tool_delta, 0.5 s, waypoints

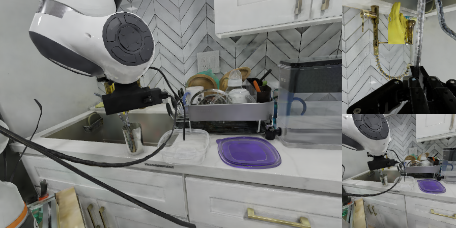R -176 52 557, -36 23 91, -93 -3 -36, 9. Camera 557, -4 33 94, 99 11 0

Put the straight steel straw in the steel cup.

R565500504501500497492
